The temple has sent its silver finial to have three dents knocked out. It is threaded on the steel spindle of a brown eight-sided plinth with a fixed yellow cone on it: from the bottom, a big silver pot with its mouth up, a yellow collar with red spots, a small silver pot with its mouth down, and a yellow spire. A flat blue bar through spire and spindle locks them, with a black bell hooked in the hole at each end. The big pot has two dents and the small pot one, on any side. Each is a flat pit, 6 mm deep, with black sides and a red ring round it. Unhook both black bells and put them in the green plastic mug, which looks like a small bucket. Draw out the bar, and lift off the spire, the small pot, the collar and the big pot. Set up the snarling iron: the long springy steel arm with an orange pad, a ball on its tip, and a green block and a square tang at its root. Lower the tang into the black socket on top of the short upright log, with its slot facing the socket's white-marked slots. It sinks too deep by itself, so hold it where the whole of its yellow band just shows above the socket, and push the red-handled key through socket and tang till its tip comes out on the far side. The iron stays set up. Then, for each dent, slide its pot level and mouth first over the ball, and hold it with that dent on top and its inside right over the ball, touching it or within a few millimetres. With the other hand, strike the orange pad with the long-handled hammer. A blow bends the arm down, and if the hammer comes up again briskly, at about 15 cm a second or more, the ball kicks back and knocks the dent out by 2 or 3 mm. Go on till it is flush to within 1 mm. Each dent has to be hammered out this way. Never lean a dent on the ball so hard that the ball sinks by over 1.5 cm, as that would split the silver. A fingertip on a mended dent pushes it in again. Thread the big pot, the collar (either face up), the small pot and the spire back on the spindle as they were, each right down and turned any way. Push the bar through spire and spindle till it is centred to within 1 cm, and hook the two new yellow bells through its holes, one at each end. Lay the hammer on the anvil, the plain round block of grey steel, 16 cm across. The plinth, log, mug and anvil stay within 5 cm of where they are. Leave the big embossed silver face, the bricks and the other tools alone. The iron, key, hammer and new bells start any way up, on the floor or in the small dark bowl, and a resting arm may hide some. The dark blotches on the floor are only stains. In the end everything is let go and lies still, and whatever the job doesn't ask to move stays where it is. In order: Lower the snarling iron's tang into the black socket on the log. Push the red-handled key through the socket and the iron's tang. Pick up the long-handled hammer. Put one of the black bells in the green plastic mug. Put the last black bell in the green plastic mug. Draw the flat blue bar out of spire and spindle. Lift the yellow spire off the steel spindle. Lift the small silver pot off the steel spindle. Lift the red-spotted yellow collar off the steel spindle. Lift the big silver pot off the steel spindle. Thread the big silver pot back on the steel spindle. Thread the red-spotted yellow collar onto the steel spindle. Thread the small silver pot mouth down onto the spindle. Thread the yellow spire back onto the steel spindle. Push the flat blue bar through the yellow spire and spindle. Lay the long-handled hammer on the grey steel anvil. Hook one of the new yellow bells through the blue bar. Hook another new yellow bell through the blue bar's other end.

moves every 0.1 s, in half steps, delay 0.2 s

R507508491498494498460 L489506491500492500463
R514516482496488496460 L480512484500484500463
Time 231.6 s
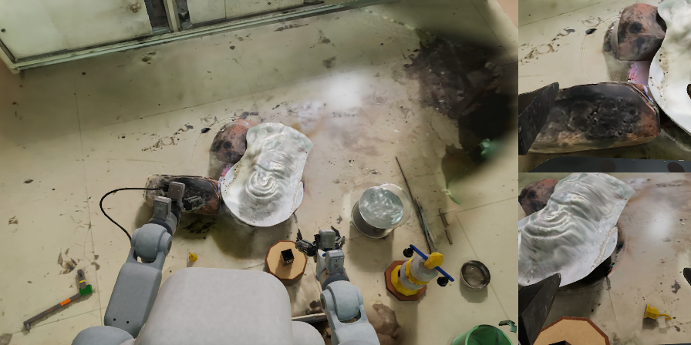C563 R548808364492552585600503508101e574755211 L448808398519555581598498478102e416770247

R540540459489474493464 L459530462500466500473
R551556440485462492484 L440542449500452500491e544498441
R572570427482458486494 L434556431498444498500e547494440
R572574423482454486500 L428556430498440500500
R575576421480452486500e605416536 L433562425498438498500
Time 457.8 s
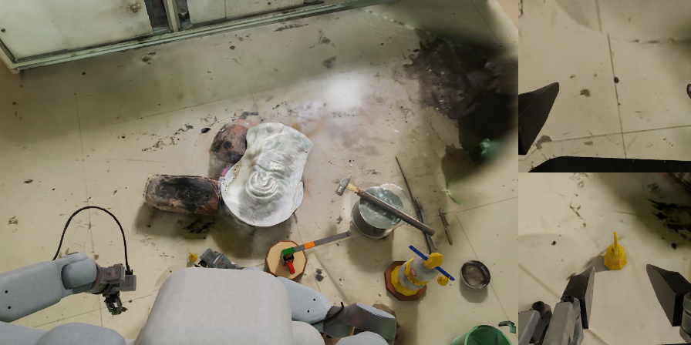C563 R453854351442568545562501578047e570765277 L403836319518598503511502401101e352692275

hold
R502502500
R502502500
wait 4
R491514507500500498489
R481526512500502498489
R470534518500502500492
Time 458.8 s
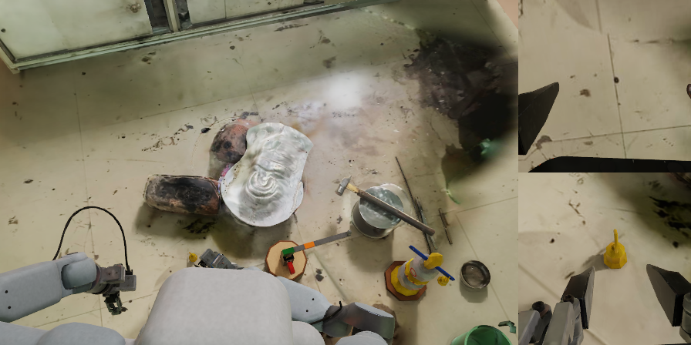C563 R453856351443569545562500579045e567765278 L403836319518598503511502401101e352692275

R468542522
R476538523
R482532520
R493518511
R498506502
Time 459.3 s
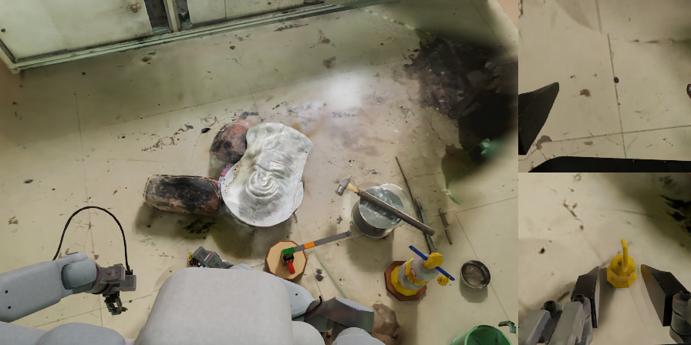C563 R446864356443568546562500578037e558767281 L403836319518598503511502401101e352692275

R500502500500500500463
R500500500500500500463
R498498500500500500475
R498498500500500500480
R498498500500500502480
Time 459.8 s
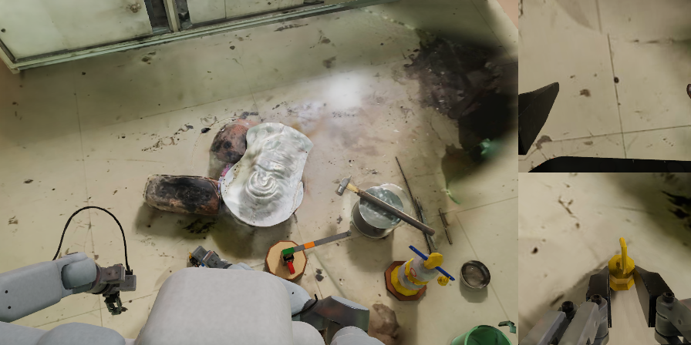C563 R446865356443569545562500578021e556767281 L403836319518598503511502401101e352692275

R498498500500500502480
hold
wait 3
R504484498
R507468495
R524434485502506500490
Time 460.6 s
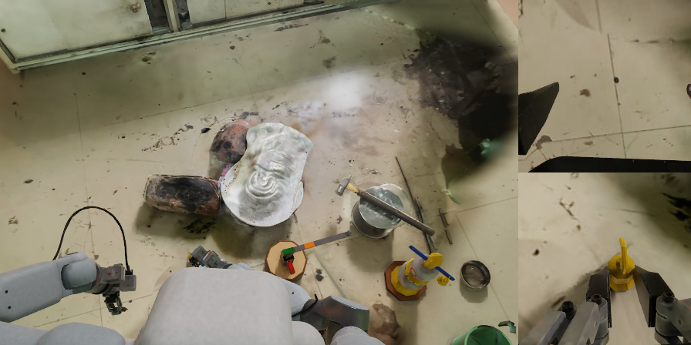C563 R446864356443568545562500578021e559767280 L403836319518598503511502401101e352692275

R539410475504510500490
R562408461508522503490
R581416454513532505490
R594430441510534503490
R595428447512536503490
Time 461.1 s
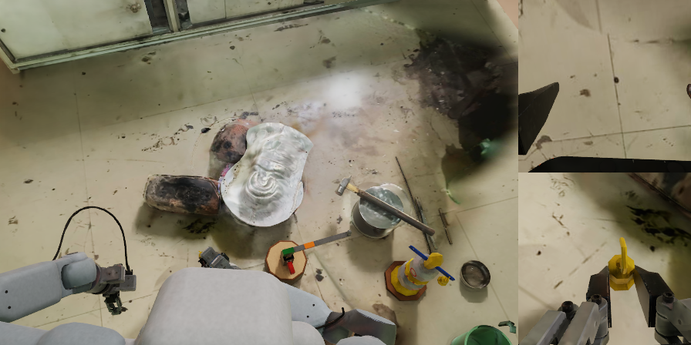C563 R462847350453566558574495567021e573765268 L403836319518598503511502401101e352692275

R595430455513536505490
R601436452513536505490
R610442461512538503490
R611448463510538501490
R617452470512538501490
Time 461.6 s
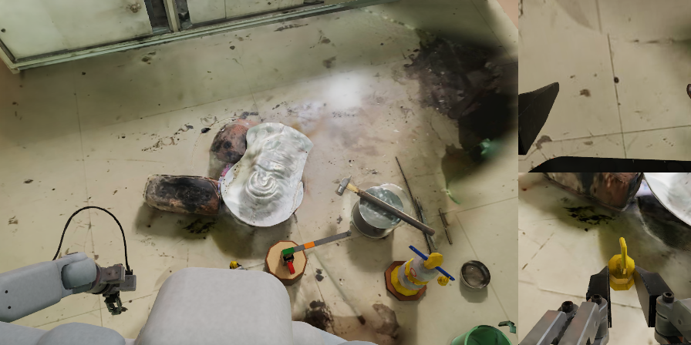C563 R490831339475558578592490537021e587760244 L403836319518598503511502401101e352692275

R620456472512536503490e528462424
R624462476512536501490e524462431
R628464479512538501490
R627468483512538501490
R627470485512538499490
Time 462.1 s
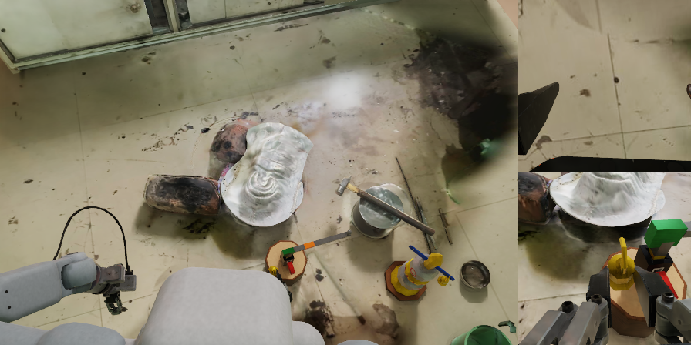C563 R523820332503548588599488503021e595751227 L403836319518598503511502401101e352692275

R629472487512538499490
R630472491512538501490
R632478495512538501490e499480460
R633482499512538499490e489486457
R635490503512538499490
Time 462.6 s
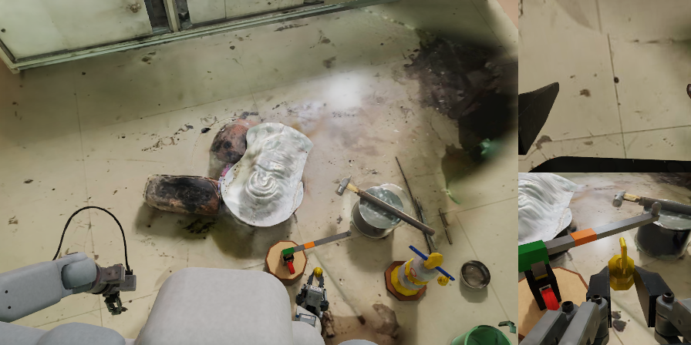C563 R556812330534538586594491467021e598745220 L403836319518598503511502401101e352692275

R636496509512540499490
R635502517512540499490e470516485
R633504523514538498490e460528486
R635508521512538499490
R633510523512536499490
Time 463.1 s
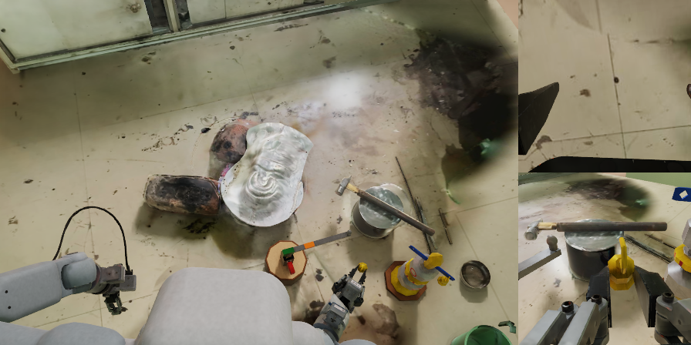C563 R590812332562529573577496436021e594746216 L403836319518598503511502401101e352692275

R610502530510526497490e478526515
R590502526504516498490e483518510
R565504519502508500490
R550498518
R527498511
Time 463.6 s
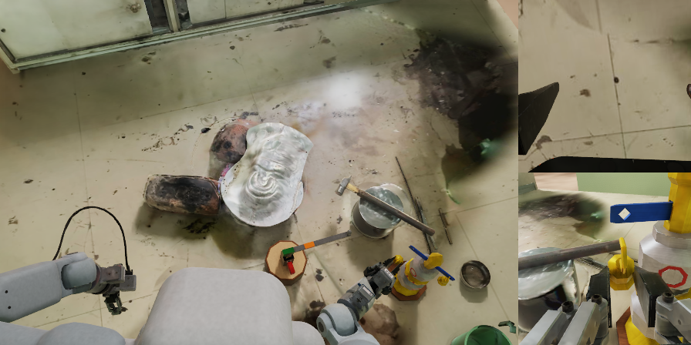C563 R615813338575525561563500422021e589751218 L403836319518598503511502401101e352692275

R513496505
hold
hold
R511498509498504502490
R518496518496508504490
R521494522
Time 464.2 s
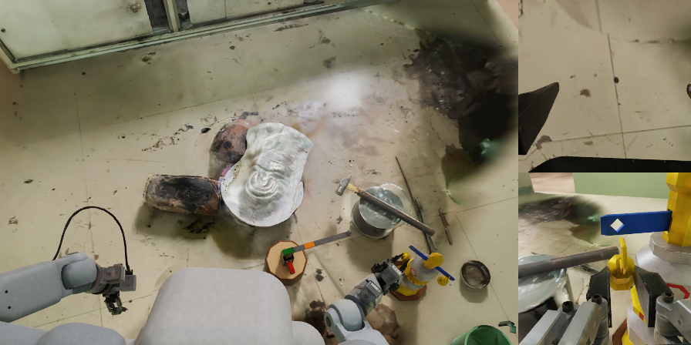C563 R619814339576526560562500422021e591751220 L403836319518598503511502401101e352692275

R518496518
R511502507
R504500502
R502502502
R504502504
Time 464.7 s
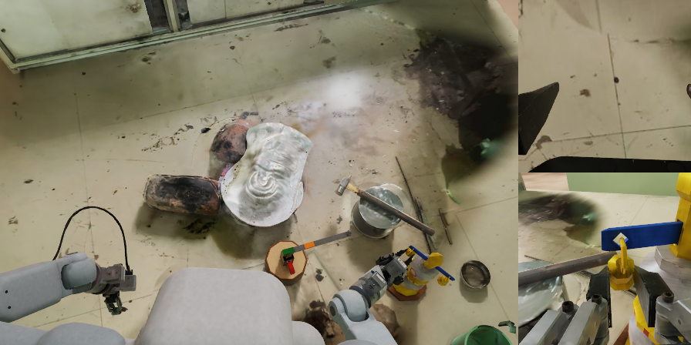C563 R623813343577527558560501420021e591752222 L403836319518598503511502401101e352692275

R507502505
R509500507
R511500509
R511500509
R511500507
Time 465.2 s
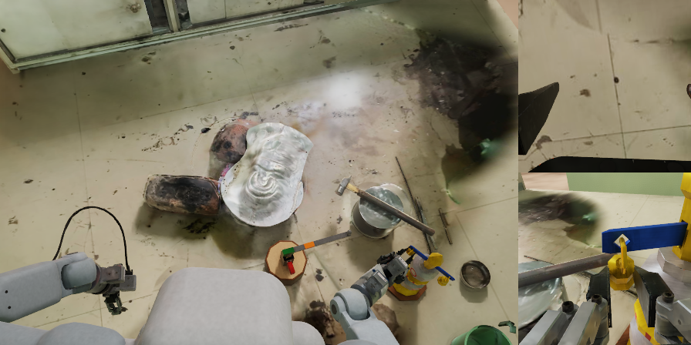C563 R624813344577527558560501420021e591752223 L403836319518598503511502401101e352692275

R511502507
R511502507
R506500503
hold
hold
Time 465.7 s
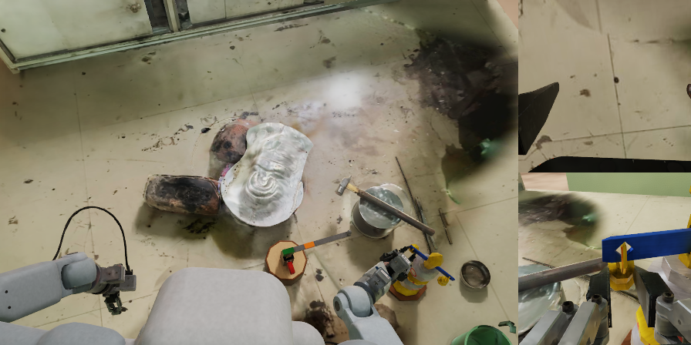C563 R626814346577527558560501420021e592752224 L403836319518598503511502401101e352692275

hold
R498502498496500504490
R498502498493500511490
R494498497488500517490
R489498495482498522490
R487496495483498524490
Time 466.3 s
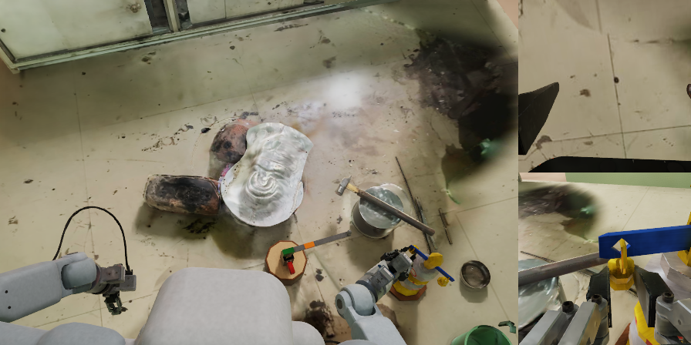C563 R626815345575536556560500420021e594750224 L403836319518598503511502401101e352692275

R489494495483500524490
R490494497483500524490
R490492497483500524490
R492492497484500522490
R494492499488500517490
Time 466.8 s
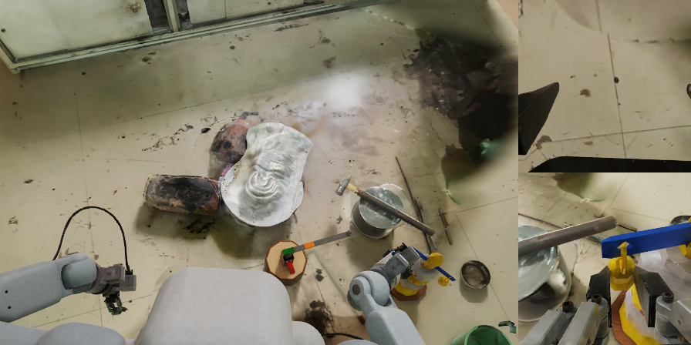C563 R623817343563563547560500420021e600745224 L403836319518598503511502401101e352692275

R498496502493500509490
R498502502
R498504500
R498504498
R498502498
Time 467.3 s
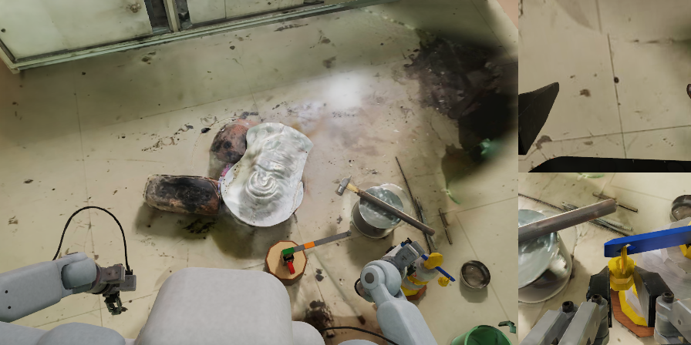C563 R623817343558570543560500420021e602743225 L403836319518598503511502401101e352692275

R496502498
R496502498
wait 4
R500500500500500502514
R500500500500500502511
R502498500500500500509
hold
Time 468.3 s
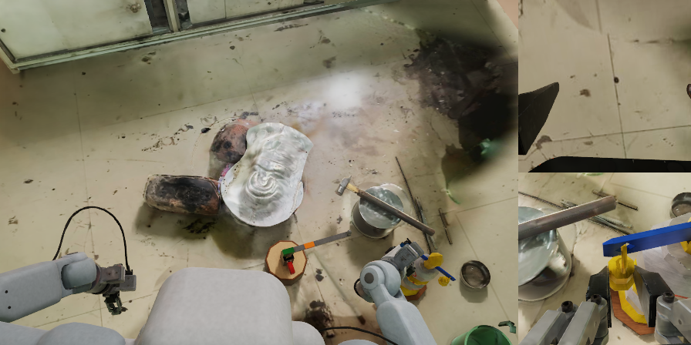C563 R622817342557570542560500420029e602743225 L403836319518598503511502401101e352692275

hold
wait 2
R493490495
R484480488
R465454476500498500540
R450436466500498500540
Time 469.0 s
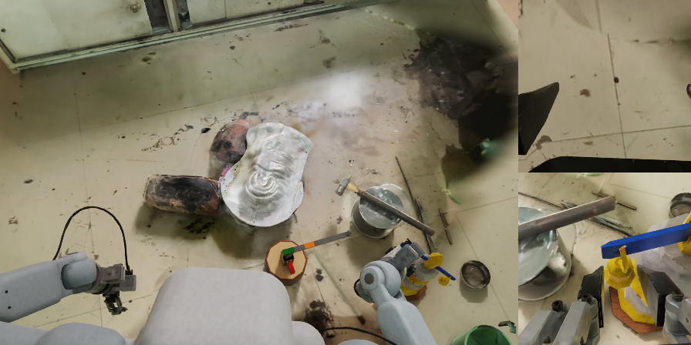C563 R621815341557570542560500420030e602743223 L403836319518598503511502401101e352692275

R442426464502498502540
R440426465502498502540e486496465
R457444475502500500529e481506474
R468464484502500502516
R485484492500500502505
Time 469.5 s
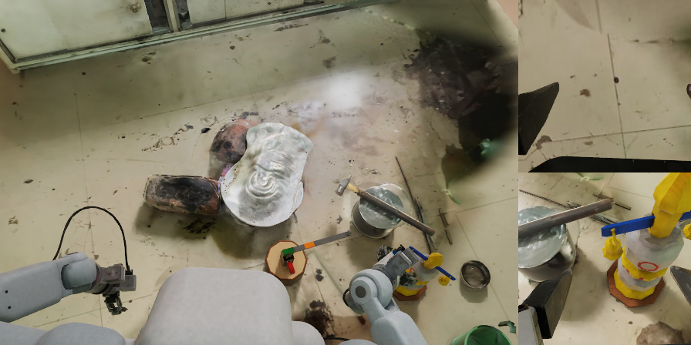C563 R609799332557570542560499420097e602740218 L403836319518598503511502401101e352692275

R494496497
hold
hold
hold
hold
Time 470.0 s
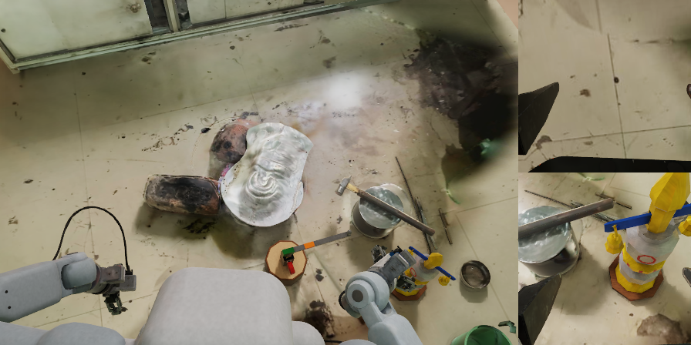C563 R608797331557570543560500420100e601740216 L403836319518598503511502401101e352692275

hold
hold
hold
hold
hold
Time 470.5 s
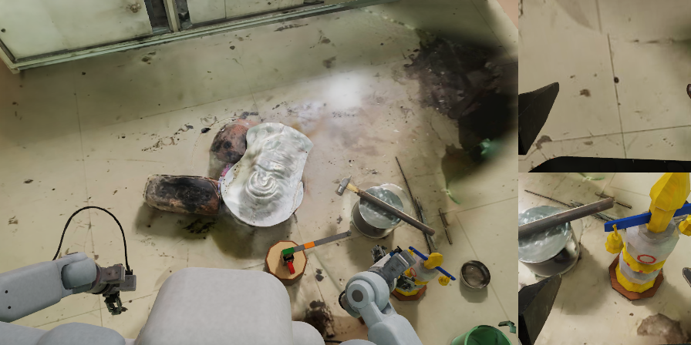C563 R608797331557571543560500420100e601740216 L403836319518598503511502401101e352692275

hold
hold
hold
hold
hold
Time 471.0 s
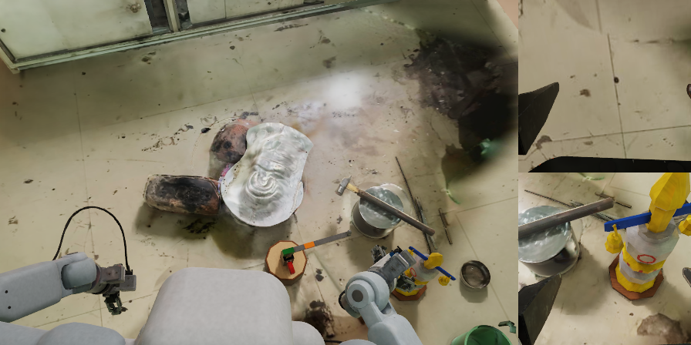C563 R608797331557571543560500420100e601740216 L403836319518598503511502401101e352692275

done
